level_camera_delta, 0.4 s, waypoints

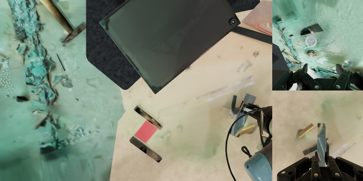R 530 920 -298, 0 100 0, -94 0 35, 24. L -456 560 -276, 3 88 47, -100 0 6, 88. Camera 974, 19 95 -24, 98 -19 0

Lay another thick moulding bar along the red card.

R340486474501525500476
